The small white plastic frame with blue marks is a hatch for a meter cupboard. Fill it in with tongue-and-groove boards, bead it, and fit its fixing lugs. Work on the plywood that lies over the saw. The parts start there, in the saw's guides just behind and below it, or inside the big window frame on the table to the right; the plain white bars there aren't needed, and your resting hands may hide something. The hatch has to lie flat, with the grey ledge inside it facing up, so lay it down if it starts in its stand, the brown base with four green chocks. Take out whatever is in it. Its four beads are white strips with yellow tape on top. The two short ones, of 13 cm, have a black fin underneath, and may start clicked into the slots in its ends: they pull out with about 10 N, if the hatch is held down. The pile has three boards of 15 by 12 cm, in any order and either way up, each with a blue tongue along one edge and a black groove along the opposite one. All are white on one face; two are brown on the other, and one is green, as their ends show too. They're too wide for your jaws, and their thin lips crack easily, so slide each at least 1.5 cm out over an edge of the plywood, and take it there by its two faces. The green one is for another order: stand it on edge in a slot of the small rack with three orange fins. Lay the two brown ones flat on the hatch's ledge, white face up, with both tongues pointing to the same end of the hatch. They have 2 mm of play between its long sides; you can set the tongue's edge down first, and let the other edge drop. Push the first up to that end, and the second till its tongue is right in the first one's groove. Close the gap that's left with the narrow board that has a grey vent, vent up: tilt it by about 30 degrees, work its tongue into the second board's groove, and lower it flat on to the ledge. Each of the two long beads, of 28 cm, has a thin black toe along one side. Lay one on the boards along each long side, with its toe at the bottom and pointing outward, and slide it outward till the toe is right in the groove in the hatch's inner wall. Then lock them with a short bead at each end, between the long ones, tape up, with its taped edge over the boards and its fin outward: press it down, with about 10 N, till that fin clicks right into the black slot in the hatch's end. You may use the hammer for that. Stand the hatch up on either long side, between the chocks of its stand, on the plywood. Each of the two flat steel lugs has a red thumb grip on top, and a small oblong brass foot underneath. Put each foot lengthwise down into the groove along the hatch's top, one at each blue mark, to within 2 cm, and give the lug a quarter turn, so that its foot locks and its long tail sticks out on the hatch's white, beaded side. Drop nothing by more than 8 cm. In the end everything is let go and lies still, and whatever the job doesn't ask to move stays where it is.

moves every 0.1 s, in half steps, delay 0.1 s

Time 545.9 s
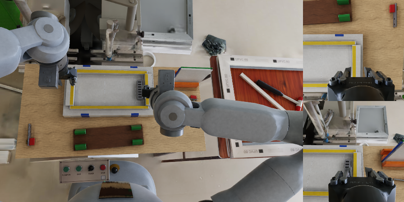C572 R533697319497586551600501504036e623613267 L460699316500600499400499496035e395592263

L502496502
L502496502
L502496502
L502496502
L502496502
L502496502
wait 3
R500508502500500500486
R502516502500500500486
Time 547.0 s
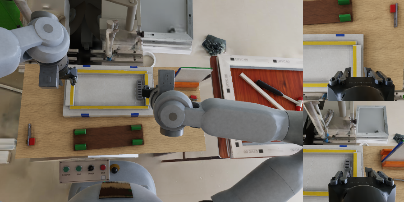C572 R533697319497586551600501504034e623613267 L461699316500600499400500496035e395592263

R502522500498500500477
R502522500498500500484
R504522502500500500481
R504522502500500500489
